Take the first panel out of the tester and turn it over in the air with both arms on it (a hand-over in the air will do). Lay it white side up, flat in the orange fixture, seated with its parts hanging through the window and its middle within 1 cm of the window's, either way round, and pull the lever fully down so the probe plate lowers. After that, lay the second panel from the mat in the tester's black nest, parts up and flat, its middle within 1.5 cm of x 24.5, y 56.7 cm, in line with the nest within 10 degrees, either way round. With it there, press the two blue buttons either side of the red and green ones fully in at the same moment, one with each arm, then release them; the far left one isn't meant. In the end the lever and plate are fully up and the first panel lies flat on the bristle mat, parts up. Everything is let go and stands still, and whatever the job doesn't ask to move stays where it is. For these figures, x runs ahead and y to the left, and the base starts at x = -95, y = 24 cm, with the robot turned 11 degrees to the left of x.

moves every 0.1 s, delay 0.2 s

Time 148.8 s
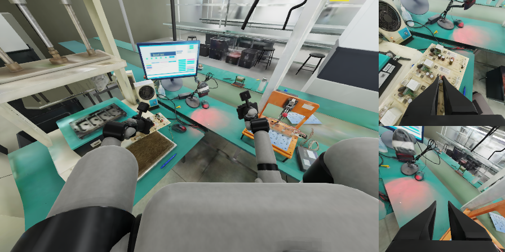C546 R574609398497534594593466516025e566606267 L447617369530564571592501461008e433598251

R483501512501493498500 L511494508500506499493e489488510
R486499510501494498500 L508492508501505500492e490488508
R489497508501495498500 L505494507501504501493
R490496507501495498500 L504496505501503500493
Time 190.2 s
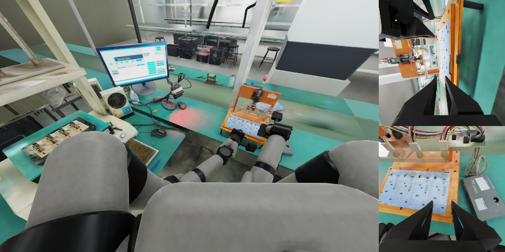C546 R608635369520570569592511462039e548607271 L576635370559524577483597482017e485602277

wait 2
R499505500
R499510501
R498515501500501500500
R499515500
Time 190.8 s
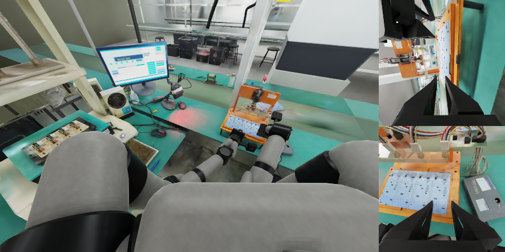C546 R608636370519569569592512463039e548607271 L576635370559524577483597482017e485602277

R498511500
R500508500
R500505501
R499504501
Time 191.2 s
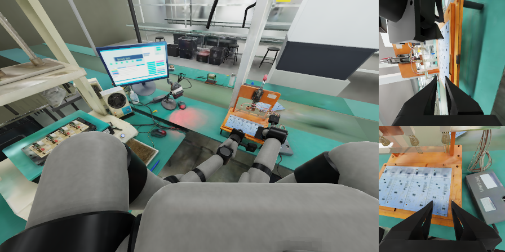C546 R607641370520569569592512462039e546607271 L576635370559524577483597482017e485602277

R497502502
R496501502
R494501503
R493501503
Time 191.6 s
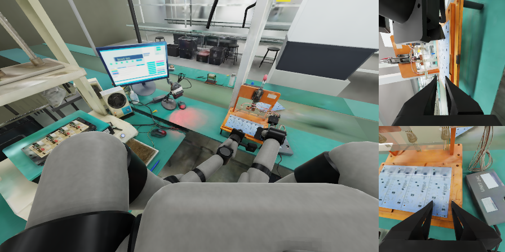C546 R607643370521569569592511461040e546607271 L576635370559524577483597482017e485602277

R492501503
R491501504
R493501503
R495500502
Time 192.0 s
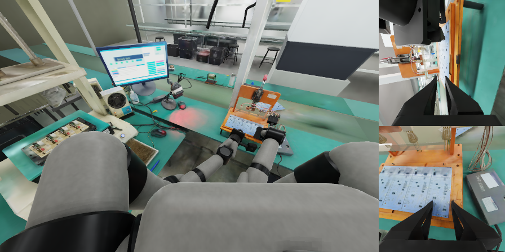C546 R607642370521569569591511461040e545607271 L576635370559524577483597482017e485602277

R498497500
R500493499
R502492500502500504500
R504490503504500508500
R507492503506501514495
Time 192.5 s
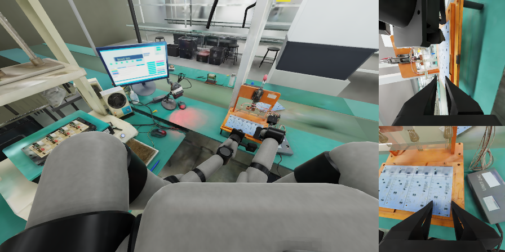C546 R606642370520570569591512461040e545607272 L576635370559524577483597482017e485602277

R507490506508502516495
R505491508508502517494
R502492508507502517500
R501492508506501511500
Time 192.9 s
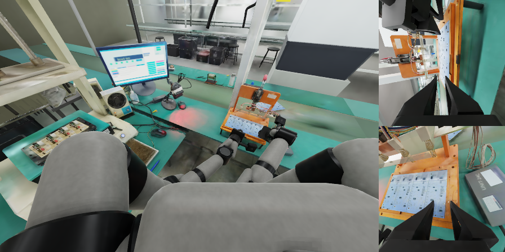C546 R610641370511567574586531459034e547605275 L576635370559524577483597482017e485602277

R501491507506500509500
R500493507506500512500
R504494504505501512500
R503492506505501510494
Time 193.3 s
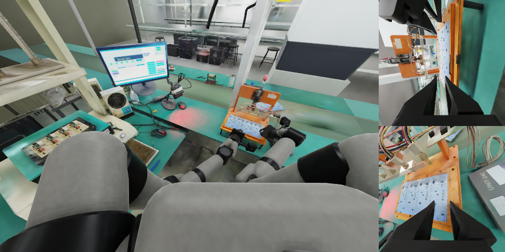C546 R612639371502562579578548460032e548602279 L576635370559524577483597482017e485602277

R502491507506501510494
R502493505504500506500
R500495504
R499495503
